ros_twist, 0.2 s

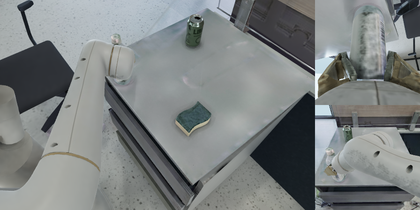R 416 129 97, 37 60 -71, -85 53 0, 73. Camera 170 -408 669, 34 45 -83, 80 -61 0

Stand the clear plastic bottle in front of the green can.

twist: {linear: {x: -0.002, y: 0.002, z: 0.005}, angular: {x: 0.01, y: -0.01, z: 0.01}}
gripper: {position: 0.032}
